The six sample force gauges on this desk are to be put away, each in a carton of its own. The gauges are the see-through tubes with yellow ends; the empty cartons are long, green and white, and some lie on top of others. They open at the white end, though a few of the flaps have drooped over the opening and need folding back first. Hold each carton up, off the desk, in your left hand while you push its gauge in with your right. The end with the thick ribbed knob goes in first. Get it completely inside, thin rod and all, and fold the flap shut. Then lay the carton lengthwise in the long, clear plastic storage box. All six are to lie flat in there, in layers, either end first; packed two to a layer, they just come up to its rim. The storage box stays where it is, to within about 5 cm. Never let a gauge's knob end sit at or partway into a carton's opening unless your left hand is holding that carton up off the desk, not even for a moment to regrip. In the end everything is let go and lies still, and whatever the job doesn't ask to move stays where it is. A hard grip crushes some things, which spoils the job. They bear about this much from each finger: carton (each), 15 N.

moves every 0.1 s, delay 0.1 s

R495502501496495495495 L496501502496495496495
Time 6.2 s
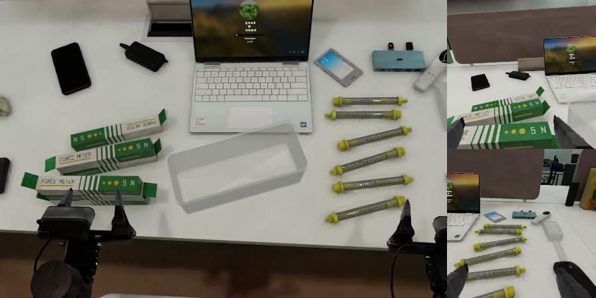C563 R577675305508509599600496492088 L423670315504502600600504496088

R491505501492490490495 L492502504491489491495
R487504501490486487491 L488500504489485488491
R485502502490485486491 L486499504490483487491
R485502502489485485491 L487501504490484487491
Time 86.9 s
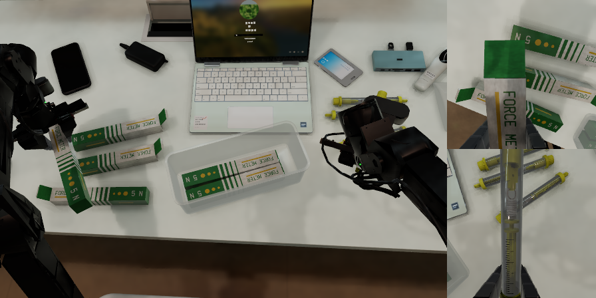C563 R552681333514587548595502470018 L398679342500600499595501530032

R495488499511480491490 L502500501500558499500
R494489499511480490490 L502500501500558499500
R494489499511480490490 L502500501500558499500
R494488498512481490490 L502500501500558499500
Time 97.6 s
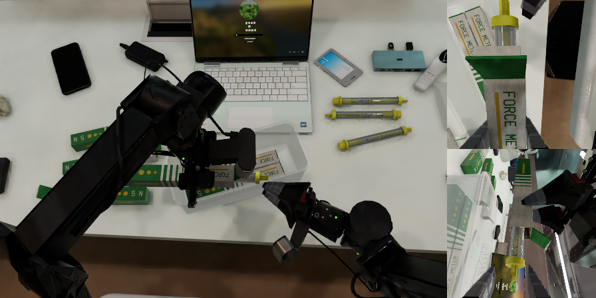C563 R503671313414502551497400499032 L477671319517598498496499400032

hold
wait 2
R500498511
R499497521
R500500516500500500474
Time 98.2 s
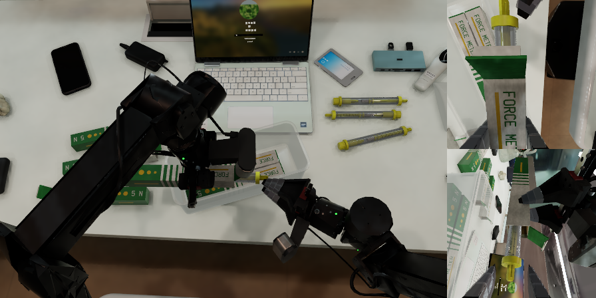C563 R503670317414501551498400499032 L477671319517598498496499400032

R500503505500500499474
R499502499500499500486
hold
hold
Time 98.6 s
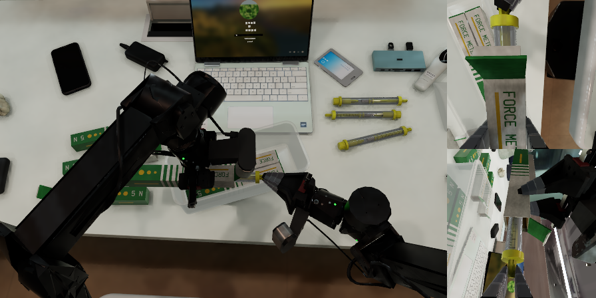C563 R503670318414501551498400499008 L477671319517598498496499400032

hold
R497497500
R494494500
R487494500
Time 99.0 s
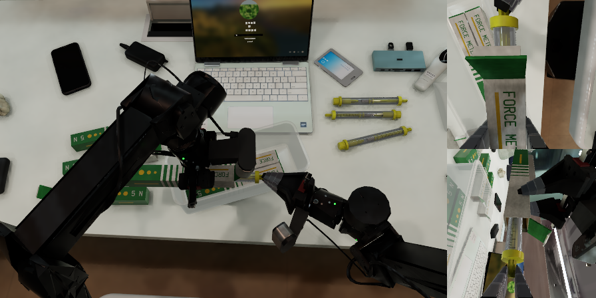C563 R502670318414502550498400499008 L477671319517598498496499400032

R482496501
R480499502
R480500502
R484501502
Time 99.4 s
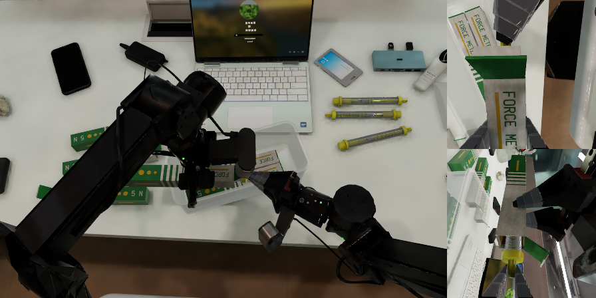C563 R495669318413501550498400499008 L477671319517598498496499400032

R488502502
R491502502
R492501502
R496501502501502500507
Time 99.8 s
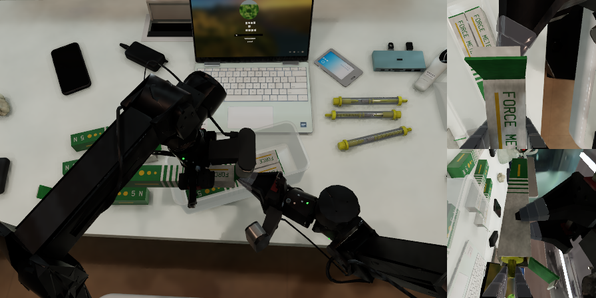C563 R491670319414502550498400500008 L477671319517598498496499400032

R499500501501501500507
R500500501500501499506
hold
hold
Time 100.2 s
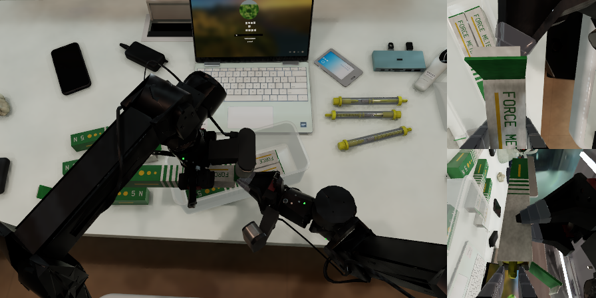C563 R490670319414503551497400500014 L477671319517599498496499400032

R500498501
hold
R509499501
R518500501
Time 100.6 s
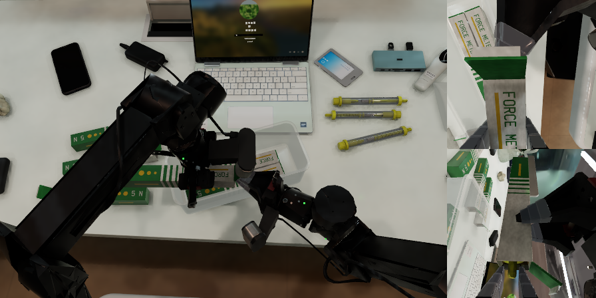C563 R490670319414502551497400499015 L477671319517598498496499400032

R519500499
R514500498
R507500498500499500485
R503502499500499500485
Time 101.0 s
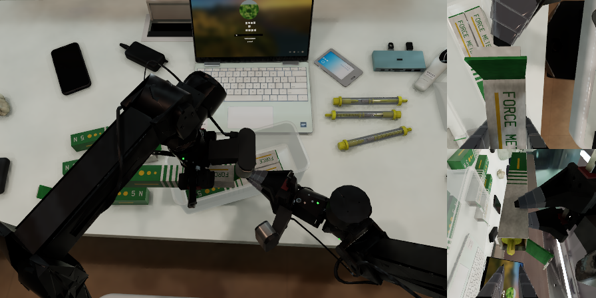C563 R496669319414502551497400499005 L477671319517598498496499400032

R501501499500499500495
hold
hold
hold
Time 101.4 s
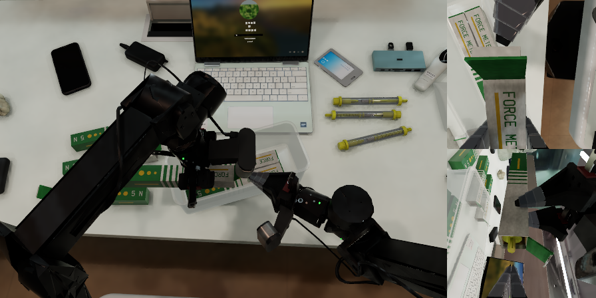C563 R496669319414502551497400499000 L477671319517598498496499400032

R492501500
R484501500
R479500501
R480499501
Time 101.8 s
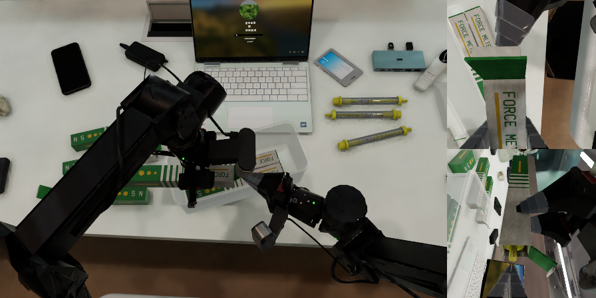C563 R493670319414502550497400499000 L477671319517598498496499400032

R486500502
R491501502
R506498501
R518494500
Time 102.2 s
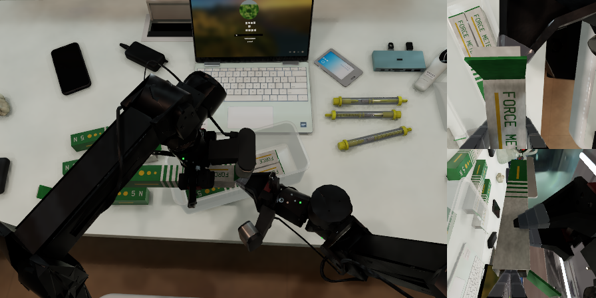C563 R488669319414502550497400499000 L477671319517598498496499400032

R525485499
R526479499
R516475499
R505476499
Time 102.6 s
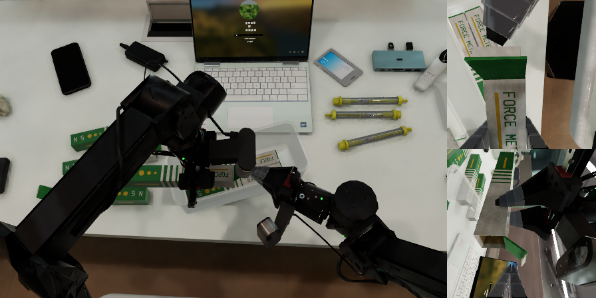C563 R497662319414500551498400497000 L477671319517598498496499400032

R492484499
R486493500
R483504500
R484509502
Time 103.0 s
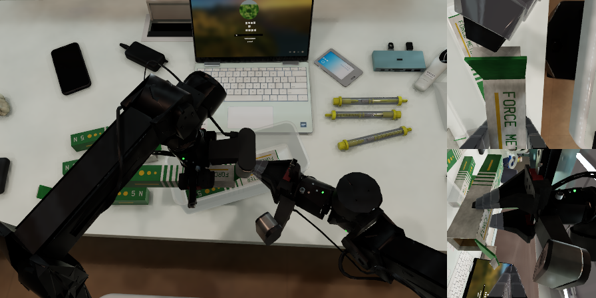C563 R494656318413501550498400498000 L477671319517598498496499400032

R495512502
R505512502
R507519500
R505523500
